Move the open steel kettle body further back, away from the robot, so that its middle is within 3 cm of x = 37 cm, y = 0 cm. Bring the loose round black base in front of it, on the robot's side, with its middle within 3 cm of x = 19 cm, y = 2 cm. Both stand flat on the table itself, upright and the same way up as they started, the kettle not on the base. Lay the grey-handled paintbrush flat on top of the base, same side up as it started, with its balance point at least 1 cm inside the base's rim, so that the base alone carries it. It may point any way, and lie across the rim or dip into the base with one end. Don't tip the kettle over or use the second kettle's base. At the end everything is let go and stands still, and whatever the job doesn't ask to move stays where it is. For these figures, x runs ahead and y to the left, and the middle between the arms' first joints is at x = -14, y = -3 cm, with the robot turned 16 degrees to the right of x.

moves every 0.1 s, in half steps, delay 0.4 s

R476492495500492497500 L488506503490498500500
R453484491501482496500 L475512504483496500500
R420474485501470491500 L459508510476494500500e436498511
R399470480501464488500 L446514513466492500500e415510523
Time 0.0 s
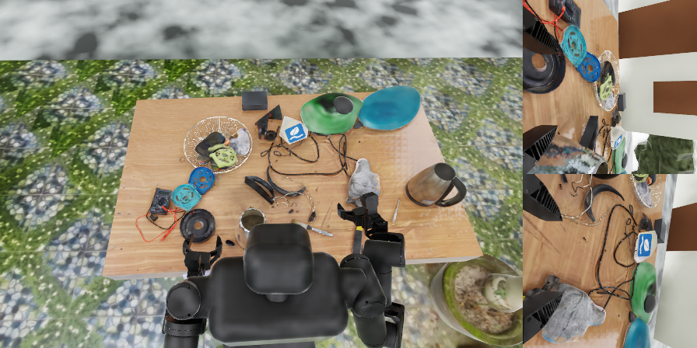C560 R594780378476558578596499530094e597767256 L450780343506527596600501493095e448731205

R390466478501462488500 L448510517466496503500
R390466478500462490500 L443508521469496502500
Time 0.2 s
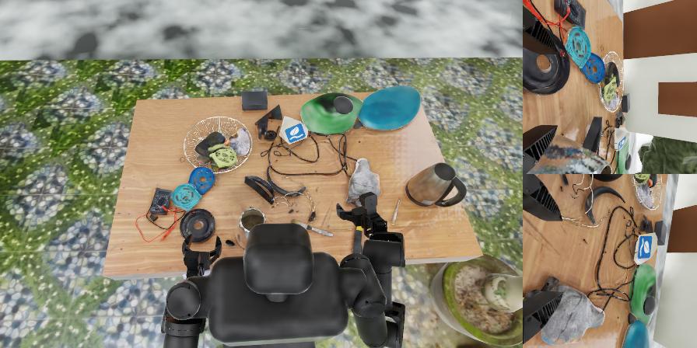C560 R590779377473558577594498535094e600766256 L448783343505534594600500494095e445731206

R392462479501462488500 L440508521469494502500e439578572
R392460479501460488500 L439504523468492504500e433594597
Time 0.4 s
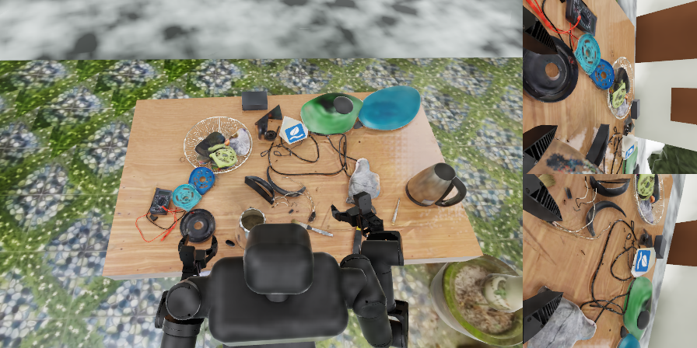C560 R583777376469559574590495543094e603765257 L444785344503543590600498498095e441732207

R392460479503460490500 L439506523468492504479
R391462481503460490500 L434504527469492505479
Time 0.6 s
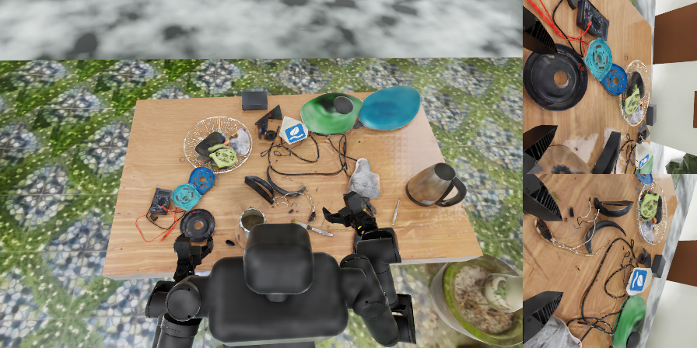C560 R572774373462561569584491554094e608763260 L439788344502555583600497499095e434736211

R392466479502462487500 L436506528470492503460e422548641
R395468482502462487500e550424651 L439506530470492501467e366462601
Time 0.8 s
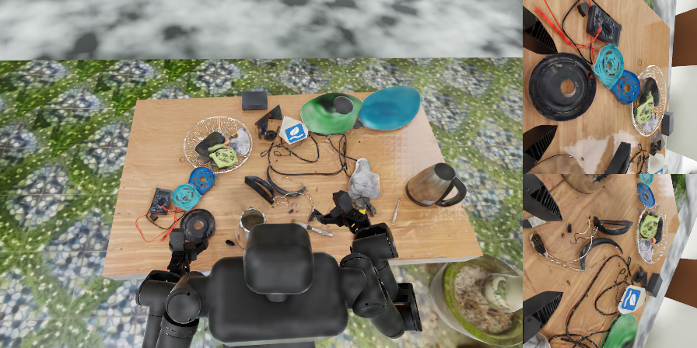C560 R562770371455563563575488565094e613762268 L435790345501566575600496502095e429744218

R400474485500466486488e535402678 L444520514466490500460e357414570
R388472481500462483488e515388695 L450526508466492500473
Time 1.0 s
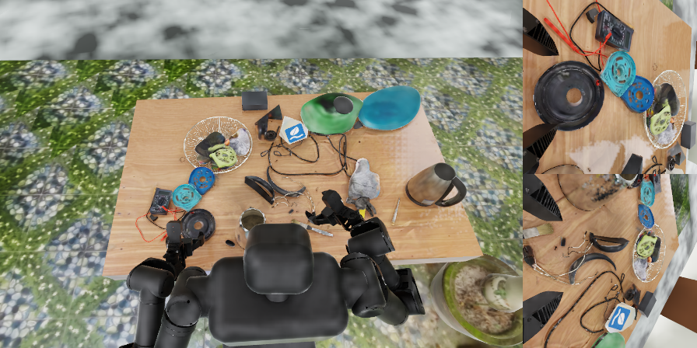C560 R551767369449565557565486575094e617761279 L430793345499576564600498505087e424754231

R369474473501452481468e483392702 L476518500480496500483
R364480470501448478473e452400692 L490508500494498501494
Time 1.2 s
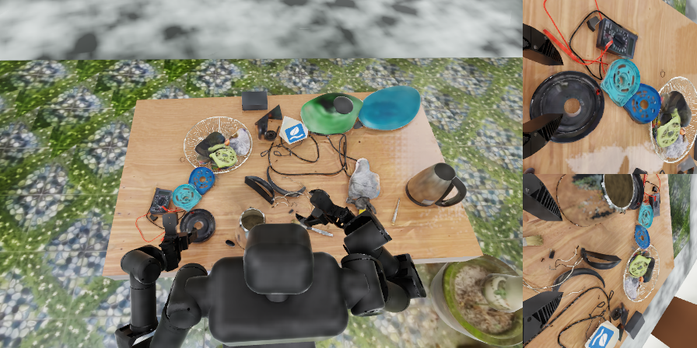C560 R538764366443566549551482584094e620757292 L423793349496584555600499508057e412756246

R384494476502456480464e437424647
R410504485502468487476 Le487480498
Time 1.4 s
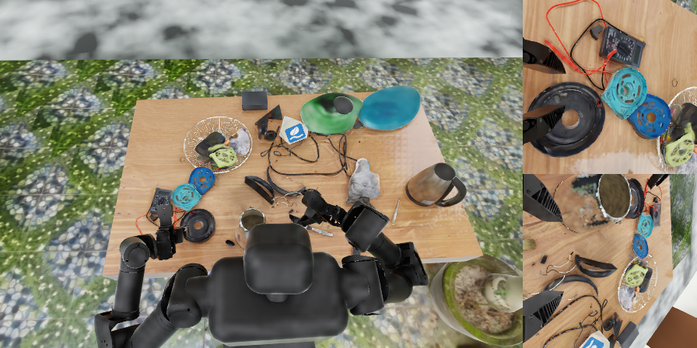C560 R530764365441567544544481588087e621751305 L418795350495590544599500511036e401749251

R454506492500484493485 Le485478497
R486502495500494497494
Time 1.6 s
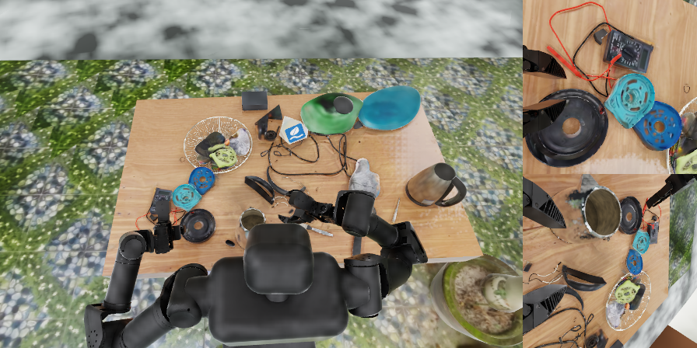C560 R516762362438571533526479594067e617743321 L417796350494591542599501512031e398746254

Re507492500
hold
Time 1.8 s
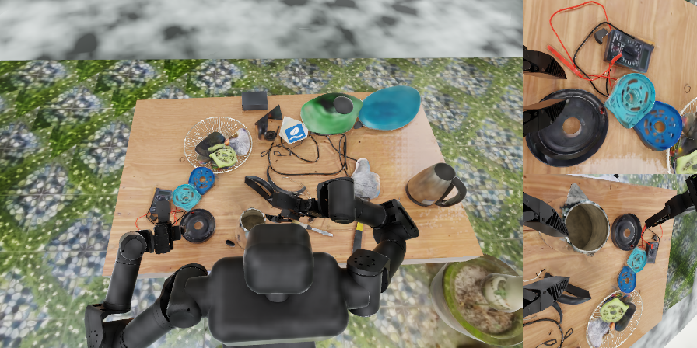C560 R509761360438574528516478596054e613738331 L417796350495591542599500512031e398745253

hold
hold
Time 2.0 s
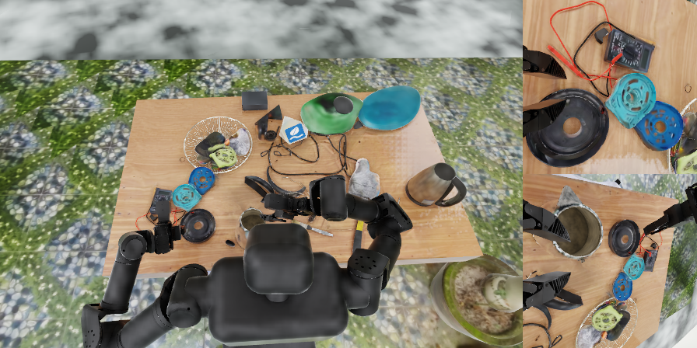C560 R505762360438575525511477597045e609737335 L417796350494591542599501512031e397744253

hold
hold
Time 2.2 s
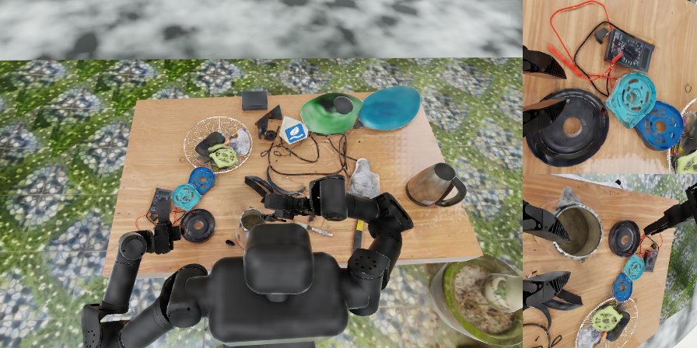C560 R505762360438575525511477597044e610736335 L417796350495591542599500512031e397744253

hold
hold
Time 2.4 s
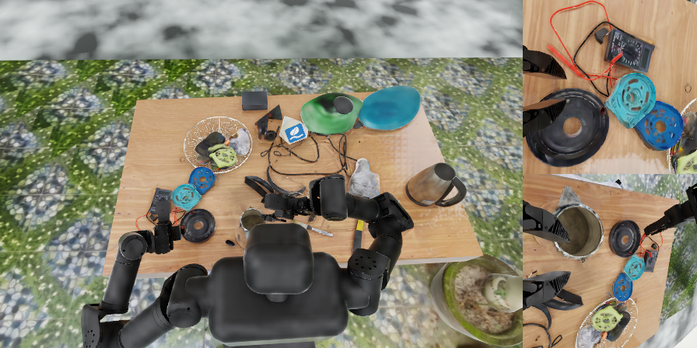C560 R505762360438575525511477597044e610736335 L417796350495591542599500512031e396743253

R501500498500510500500
R501500496500520500500
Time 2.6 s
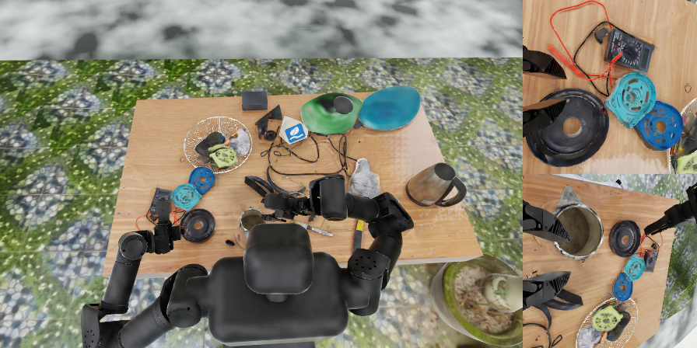C560 R505762360438575525511477597044e610736335 L417796350495591542599500512031e396743253

R498500496500530503500
R502504494500536500500e518452516
R498522496497532498500e514456515
R492534504498522496500
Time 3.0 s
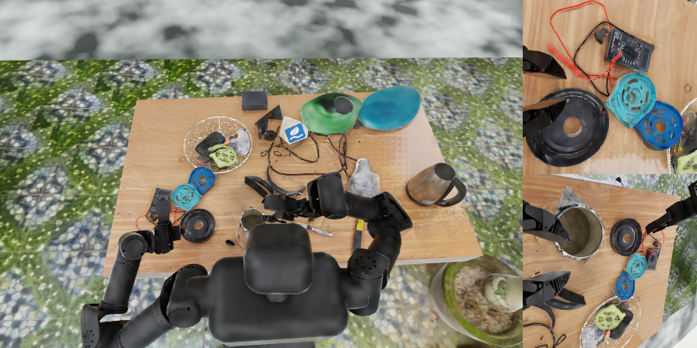C560 R505762359440575528516477596044e609736335 L417796350495591542599500512031e396743253

R480538508498510499500
R473538513
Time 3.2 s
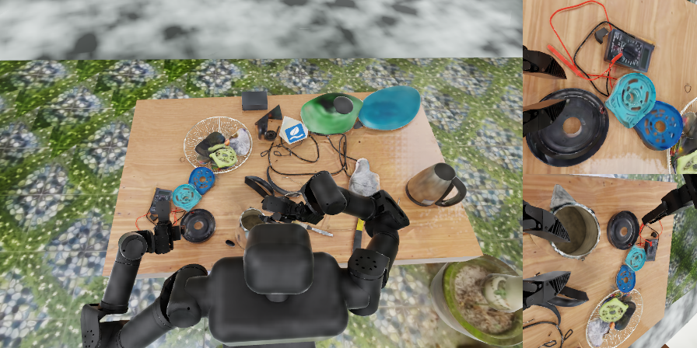C560 R505761359442574535527477593044e608735337 L417796350495591542599500512031e396743253

R474540516
R474540516e485508504
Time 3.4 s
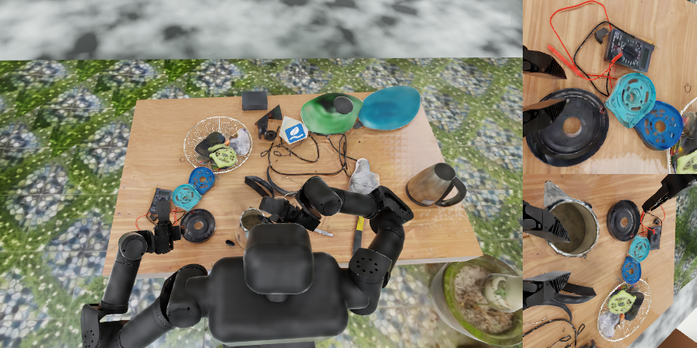C560 R505764359447574541537477590044e609732338 L417796350495591542599500512031e396743253

R485524507498498499460e495498504
R497508500501498498460
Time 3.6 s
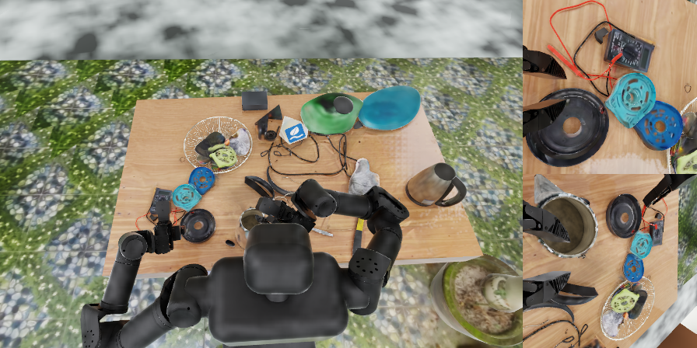C560 R502767361448574543540477589044e607733338 L417796350495591542599500512031e396743253

R500500500500500500465
R498498499500500500484
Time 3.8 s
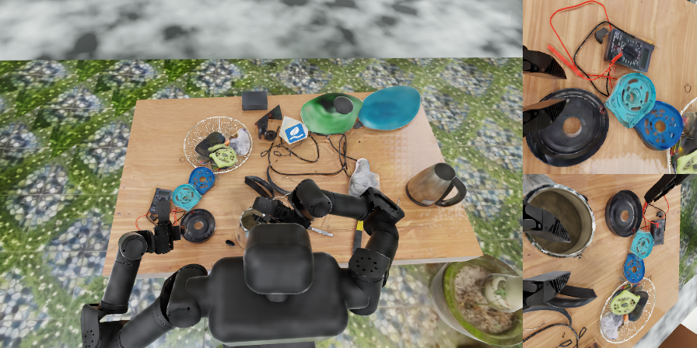C560 R500771362448574542540477589044e605736338 L417796350495591542599500512031e396743253

R498498499500500500491
R498500499500500500491
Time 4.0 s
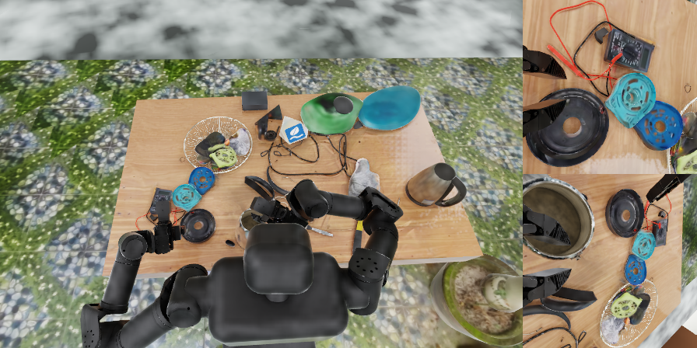C560 R499773363448575542539477589025e604735339 L417796350495591542599500512031e396743253

R498500499500500500491
R498478499
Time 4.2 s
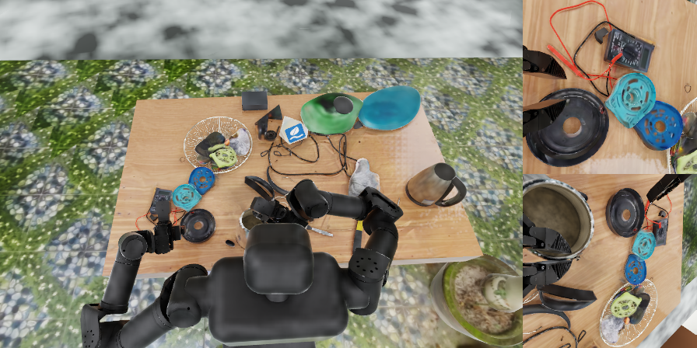C560 R499773363449575542539477589009e604735339 L417796350495591542599500512031e396743253

R498456499
R498436506
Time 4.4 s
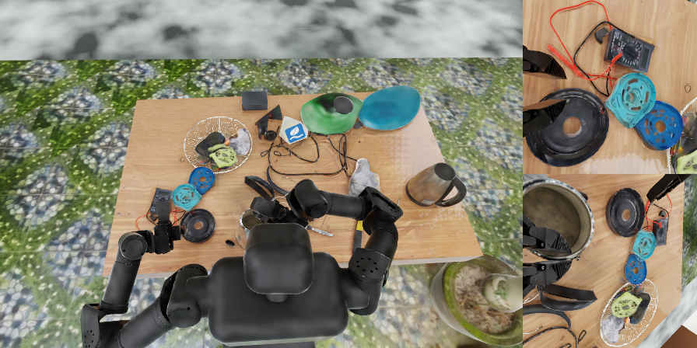C560 R499773363449575542539477589009e604735339 L417796350495591542599500512031e396743253

R497428510
R497452510
R497480510e505480506
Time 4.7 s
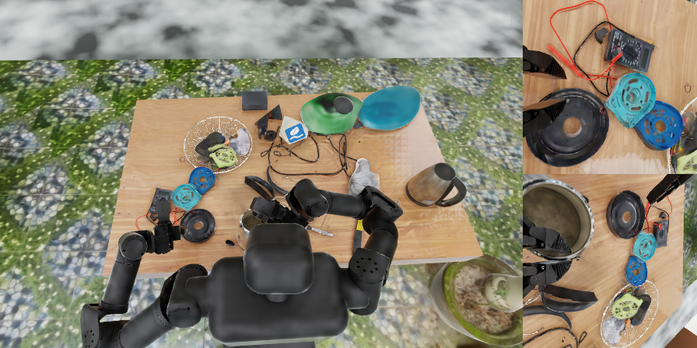C560 R499771362449576541539478590009e604734340 L417796350495591542599500512031e396743253

R500496507
R501496506
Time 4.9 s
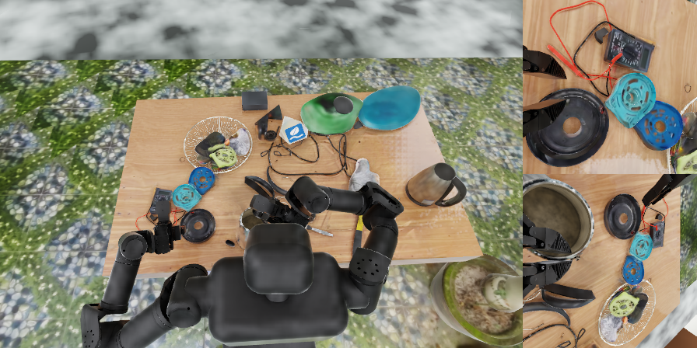C560 R499764362449576540538478590009e603729343 L417796350495591542599500512031e396743253

R500494503
R500494503
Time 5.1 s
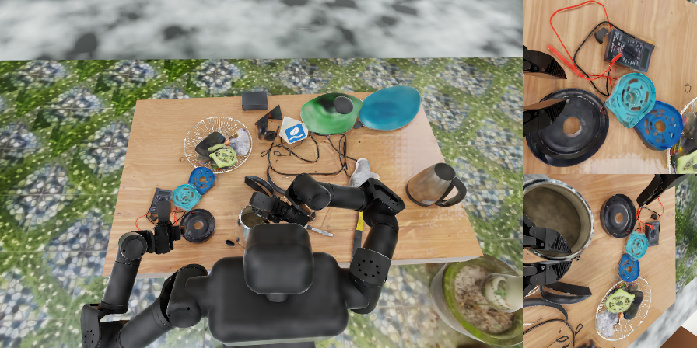C560 R498762362449575541539478589009e603727344 L417796350495591542599500512031e396743253

R500496503
hold
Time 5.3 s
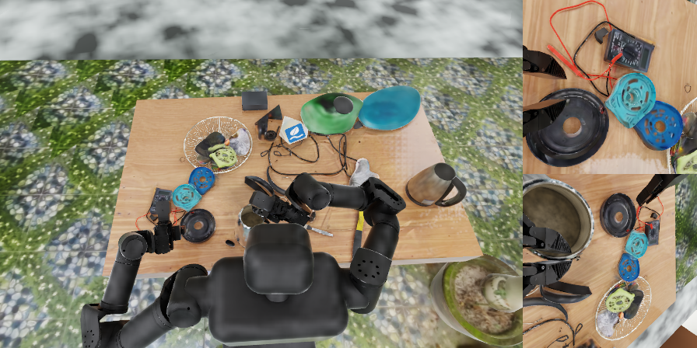C560 R498762363449575541539478589009e603726344 L417796350495591542599500512031e396743253

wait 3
R484498523500498500491
R470498545500496500491
R456498572500496500491
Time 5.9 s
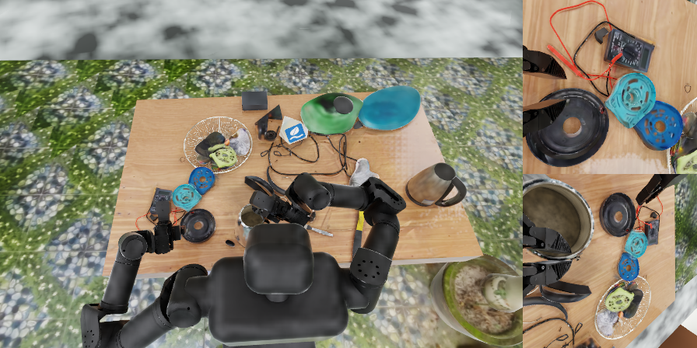C560 R498761363449575542539477589009e603726344 L417796350495591542599500512031e396743253

R449500582499496502491
R446498586499496502491e455474525
R447498585500496500491e459460527
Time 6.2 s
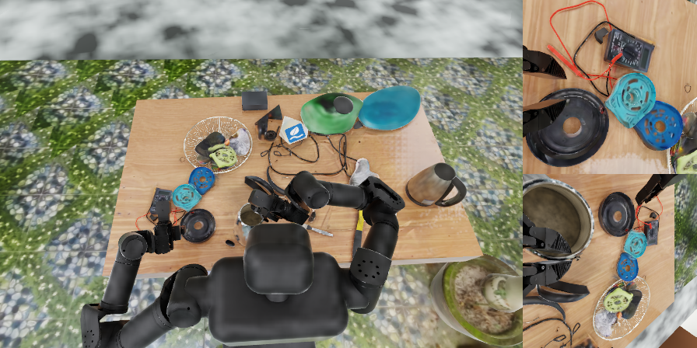C560 R496761366448575541538477590009e601726345 L417796350495591542599500512031e396743253

R448500586501494498491
R445504584498494499491
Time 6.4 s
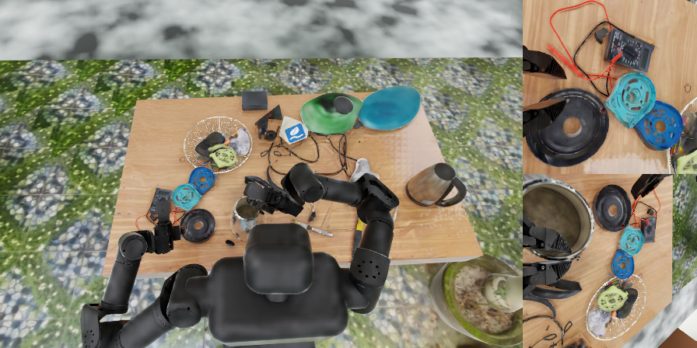C560 R490761375447575540536477591009e596725348 L417796350495591542599500512031e396743253

R447504585498496499491
R447502588501496498491
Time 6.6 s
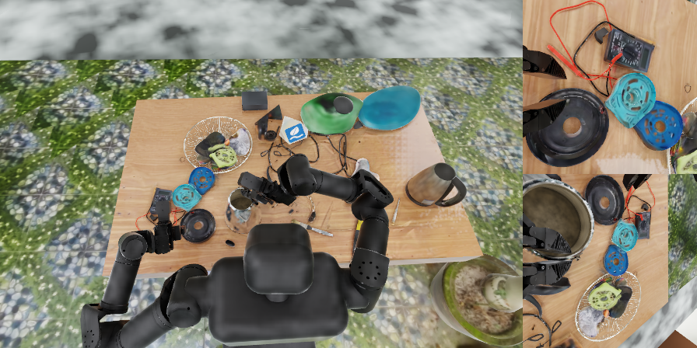C560 R486761382446574539534478591009e592723350 L417796350495591542599500512031e396743253

R454514578501496498491
R461528568500496497491
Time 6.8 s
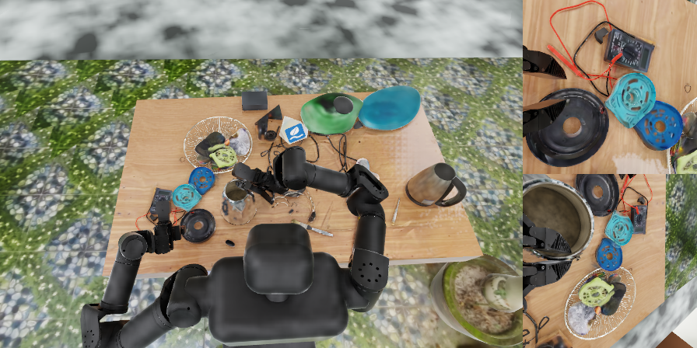C560 R480761391445574538532477592009e587720352 L417796350495591542599500512031e396743253

R480552538
R496564517
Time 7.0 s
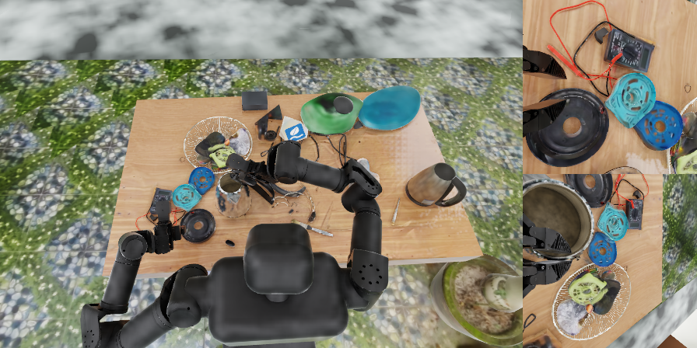C560 R474761399444574536530478593009e582716354 L417796350495591542599500512031e396743253

R503556500
R502542497
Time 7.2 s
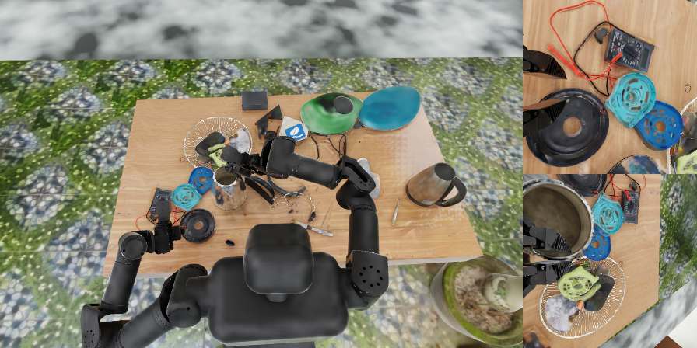C560 R469762407443574535528477593009e577714355 L417796350495591542599500512031e396743253

R500516500500500500530
R503508500500500500530
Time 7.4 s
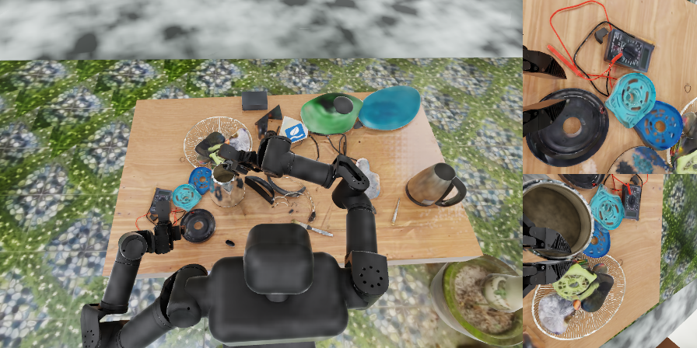C560 R467766411443574536528476593009e574714355 L417796350495591542599500512031e396743253

R503506500498500499525
R503508500498502499511
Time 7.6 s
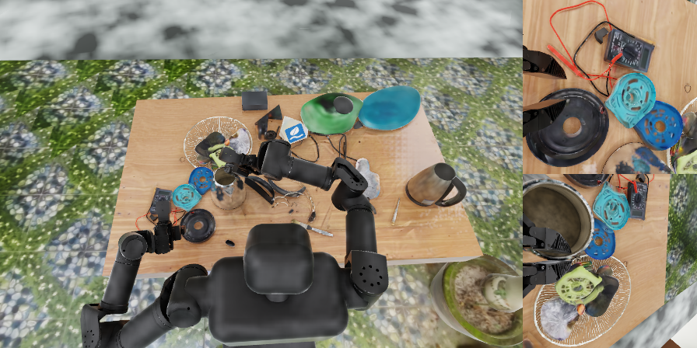C560 R467772410444575535528477593009e574716355 L417796350495591542599500512031e396743253

R504508501
R504508498
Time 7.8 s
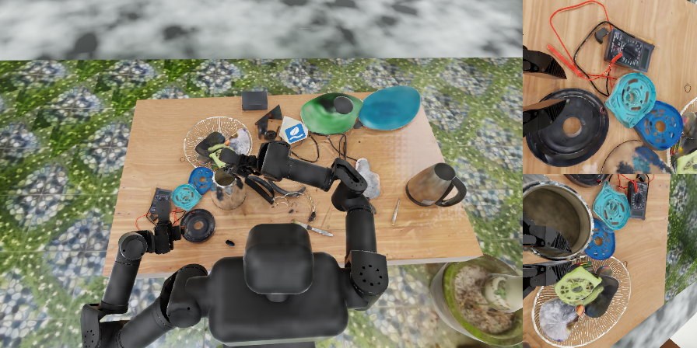C560 R467772410443574535528477593020e574717355 L417796350495591542599500512031e396743253

R502508497
R502506497
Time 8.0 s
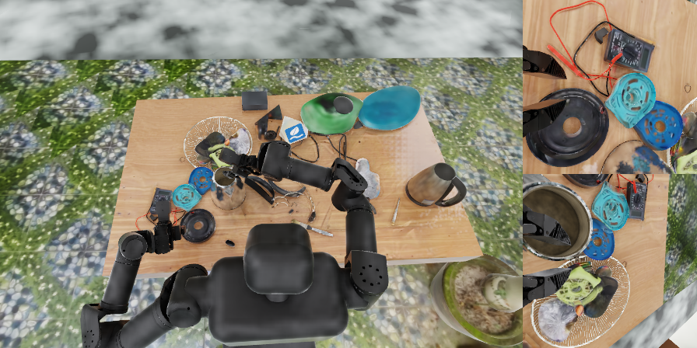C560 R467772411443574535528477593036e574717355 L417796350495591542599500512031e396743253

R501506498
hold
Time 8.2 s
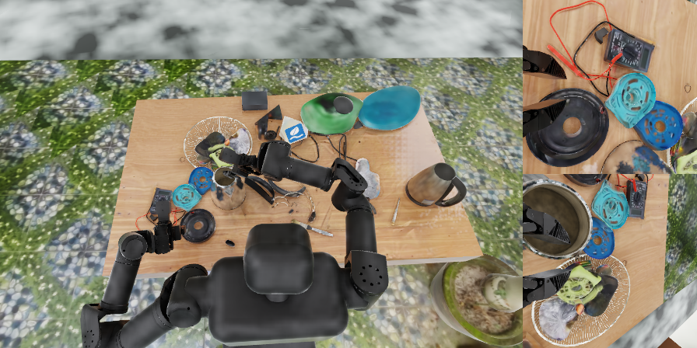C560 R467772411443574536528477593038e574717355 L417796350495591542599500512031e396743253

hold
hold
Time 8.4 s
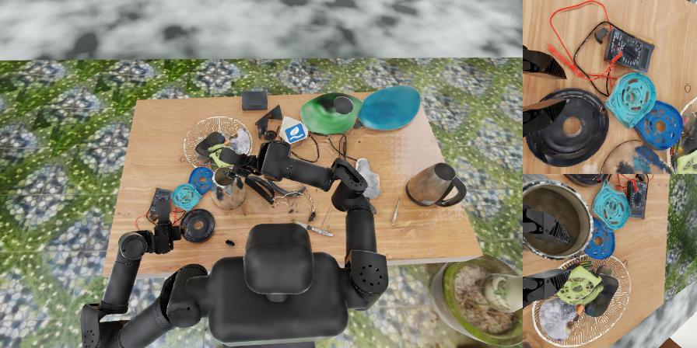C560 R467772411443574536528477593038e574717355 L417796350495591542599500512031e396743253

hold
R511476491 L500522507500496500500
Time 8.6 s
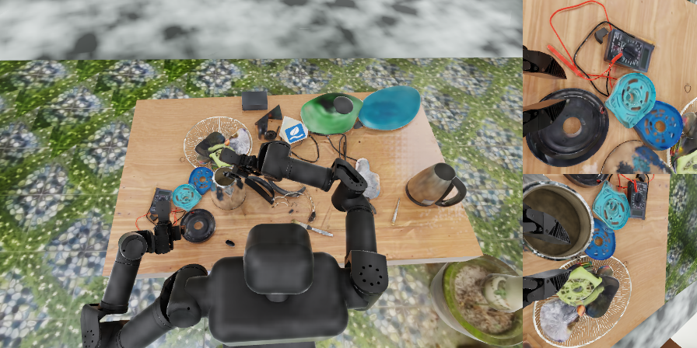C560 R467773410443575535528477593038e574717355 L417796350495591542599500512031e396743253

R520452482 L501544516500492500500
R540424472 L504548515498492499494
R557416457500500500500 L504540515498494499494
R582448450497500498500 L501534516
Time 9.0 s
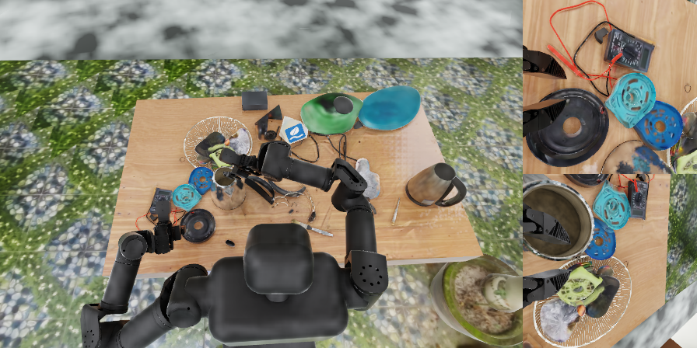C560 R468773409444575535528478593038e575716355 L417797350493590542599501513031e397744253

R593476446494502498500 L501532513
R604510444491504496500 L500520507501500498474
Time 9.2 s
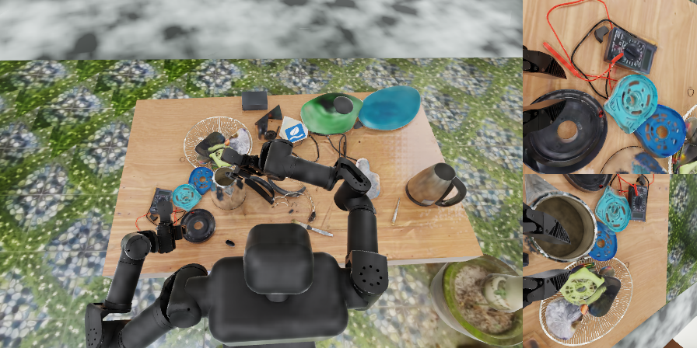C560 R472766406444575535528478593038e579714355 L417802352492591542599501516029e398746254

R597518444492502497500 L500508503500500497475
R597532444492502497500 L500502500498500499483e494492501
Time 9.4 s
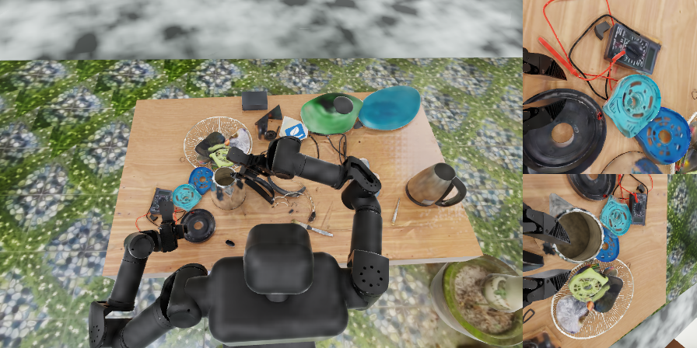C560 R478761402445576534529479593038e584713354 L417805353492591542599501517026e399747255

R596540445493502495500
R594548444492502494500
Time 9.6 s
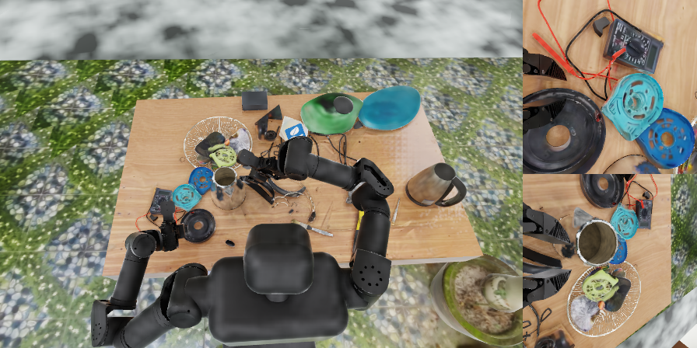C560 R491761395447578532530482594038e595714351 L417808355492590542599501517017e399748256

R592546443491502496500
R592548443491502496500
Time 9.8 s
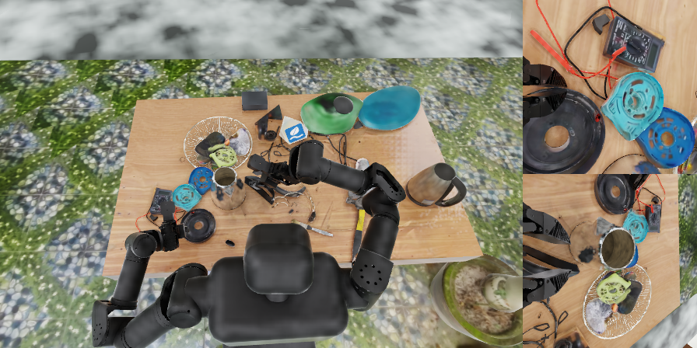C560 R499763391448580530530484594038e601715348 L417808355493591542599500517005e399748256

R593548446492504497500
R592550443491502496500 L506486495
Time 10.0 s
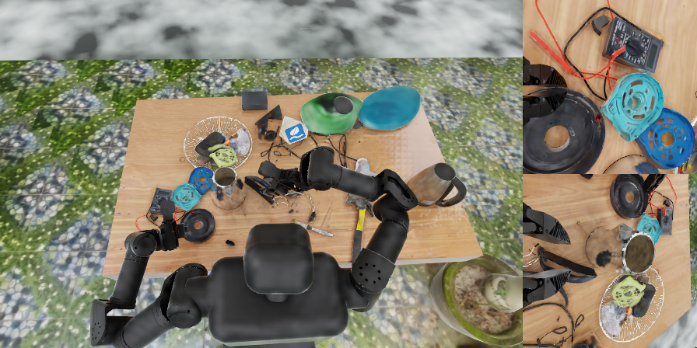C560 R509768386450582529531486594038e610716343 L417808355492591542599501517005e399748256

R595552443492502494500 L514470490
R592550443492504494500 L510476497
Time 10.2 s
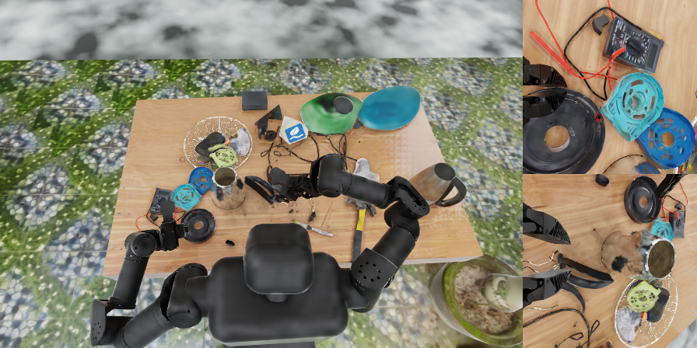C560 R518773380451583526532489594038e618717337 L417808355492591542599501517005e399748256

R593552439489504495500 L503490502
R595552440491502496500
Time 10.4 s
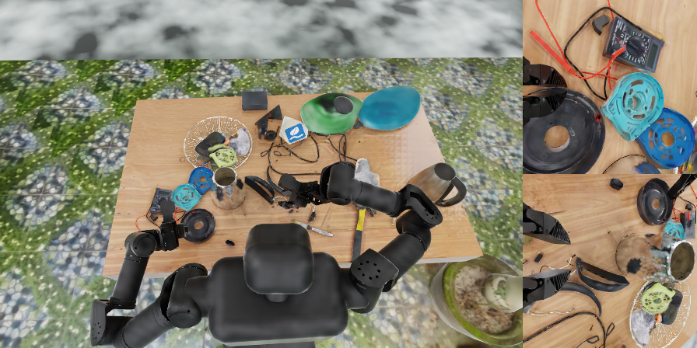C560 R528778375453585525533491594038e626717329 L417808354493591541599500517005e399748256

R596552441491502496500 L499496502
R585546443489502495500 L500496503
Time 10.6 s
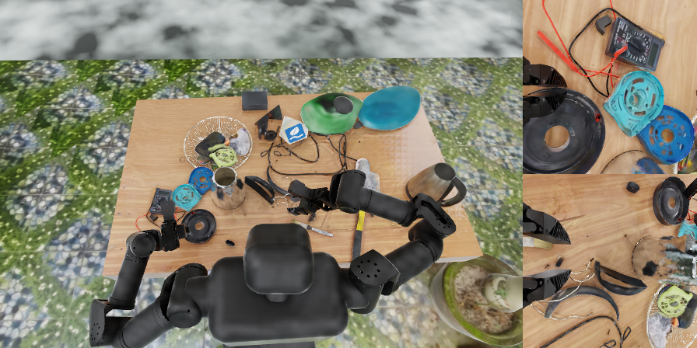C560 R538783370455586523534493594038e633715320 L419805353493591541599500517005e398747256

R573540449491502496500
R540522472
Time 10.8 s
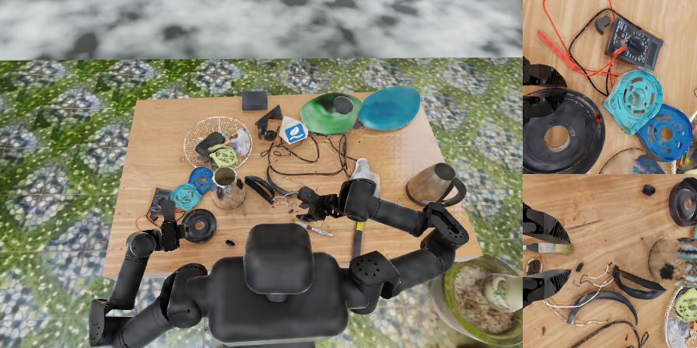C560 R550789363456588520535496594038e639711309 L419805353493591541599500517005e398747256

R514510488
hold
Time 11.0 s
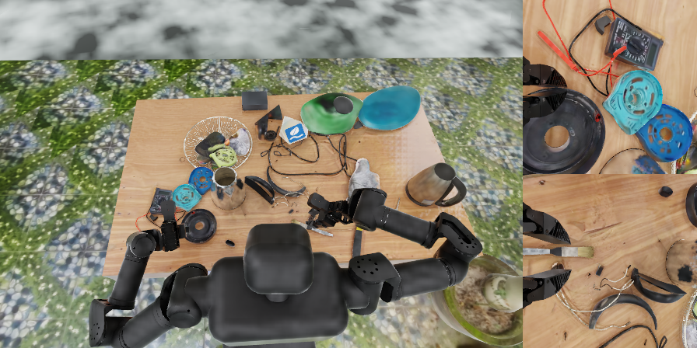C560 R557793359458589518536498593038e642709302 L419805353493591541599500517005e398747256

hold
hold
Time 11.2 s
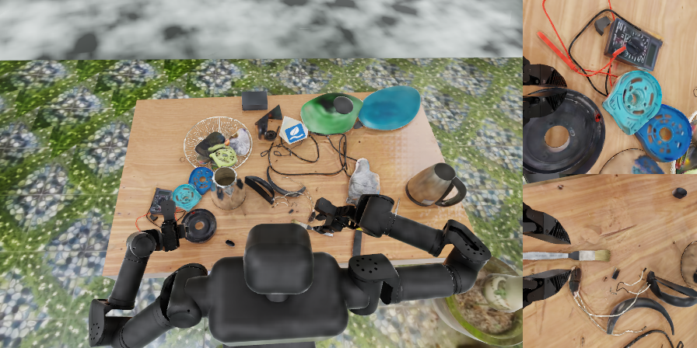C560 R563796355459590516536500593038e644706296 L419804353493591541599501517005e398747256

L528504503
L555510505
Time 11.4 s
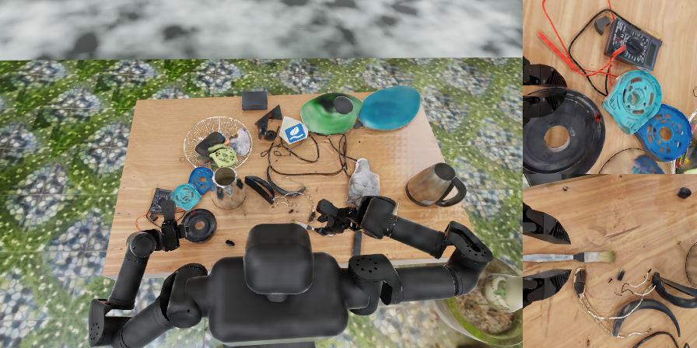C560 R564797354459590516537500593038e644705295 L419804353493591541599501517005e398747256

L589514510501508498496
L604514516501514498496
L591508521501526498496
L569504524500536500496e483492559
